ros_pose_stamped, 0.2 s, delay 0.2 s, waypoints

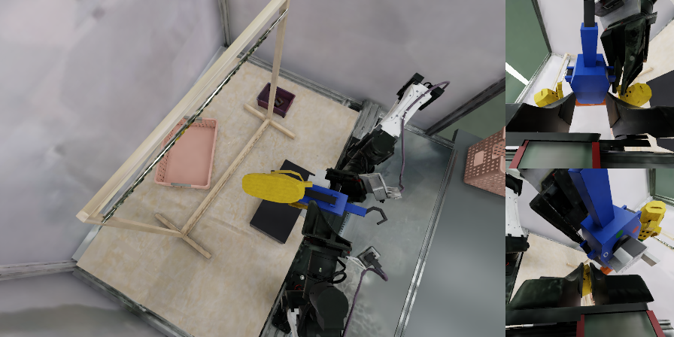R 110 28 359, 25 95 18, 67 -30 68, 14. L 116 62 417, 23 -97 11, -25 -17 -95, 62. Camera 206 209 1007, 14 -27 -95, -89 -46 0
right_pose: {position: {x: 0.1101, y: 0.0279, z: 0.3588}, orientation: {x: -0.325, y: -0.552, z: -0.738, w: 0.211}}
right_gripper: {position: 0.0135}
left_pose: {position: {x: 0.1156, y: 0.0618, z: 0.4173}, orientation: {x: 0.173, y: -0.644, z: 0.745, w: 0.019}}
left_gripper: {position: 0.0620}

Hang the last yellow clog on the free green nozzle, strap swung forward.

right_pose: {position: {x: 0.1081, y: 0.0255, z: 0.3490}, orientation: {x: -0.323, y: -0.548, z: -0.741, w: 0.216}}
right_gripper: {position: 0.0000}
left_pose: {position: {x: 0.1154, y: 0.0618, z: 0.4165}, orientation: {x: 0.173, y: -0.648, z: 0.742, w: 0.020}}
left_gripper: {position: 0.0215}
